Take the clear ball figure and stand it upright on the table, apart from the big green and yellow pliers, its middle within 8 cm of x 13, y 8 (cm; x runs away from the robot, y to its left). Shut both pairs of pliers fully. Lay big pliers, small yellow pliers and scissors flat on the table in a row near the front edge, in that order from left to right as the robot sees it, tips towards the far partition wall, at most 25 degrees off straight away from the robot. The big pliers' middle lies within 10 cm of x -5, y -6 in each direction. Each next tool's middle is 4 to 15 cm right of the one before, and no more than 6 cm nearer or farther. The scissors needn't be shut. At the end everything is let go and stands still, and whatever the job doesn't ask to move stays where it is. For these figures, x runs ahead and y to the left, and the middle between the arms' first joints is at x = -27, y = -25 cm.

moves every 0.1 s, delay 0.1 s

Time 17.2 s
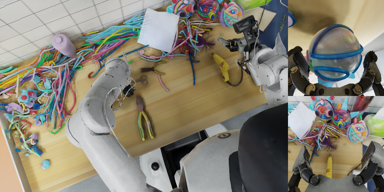C584 R582747338465556575590497544120e636744227 L449790268462583459535471411119e461675248

hold
L500496501
L500492502
L500477509501500499500
L501465515502500498500
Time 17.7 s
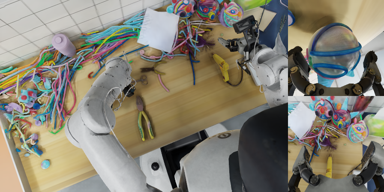C584 R582747338465556575590497544120e636744227 L449787268462583458534470411120e461673248

L515469527507502494500
L530478534511504490500
L544497535514505487460
L551512535516505485460
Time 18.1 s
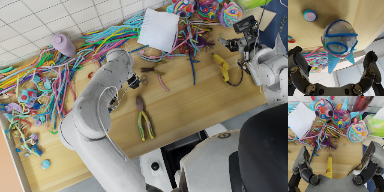C584 R582747338465556575590497544120e636744227 L458778279470590469527477406114e459666247

L556523531515504484460e493521495
L556527529515503484460e493528495
L550529523513501485460
L541527519511501488460
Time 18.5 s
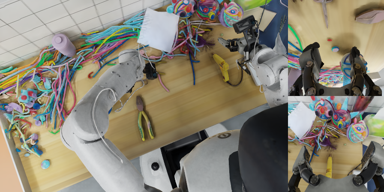C584 R582747338465556575590497544120e636744227 L480787292490599493518494402053e458672246

L523525511507500493474
L510522504503500497487
L501515502
L500509501
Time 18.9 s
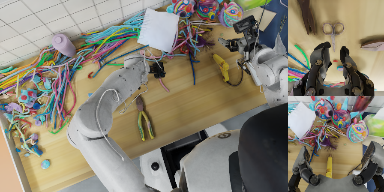C584 R582747338465556575590497544120e636744227 L489796296499600501517501401019e460679246

L498504501
L498501500
L498500500
L498500500
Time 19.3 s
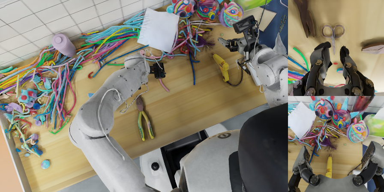C584 R582747338465556575590497544120e636744227 L489797296499600501517501401019e460681246

L498500500
L498500501
L498500501
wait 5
L500501502
L501502503
L502506502
L504511500
L503510498
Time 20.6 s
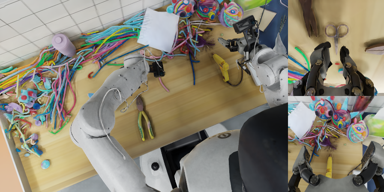C584 R582747338465556575590497544120e636744227 L488798298499600502517502402019e461681247

L503507497
L502505498
L502504499
L502502499499501500481
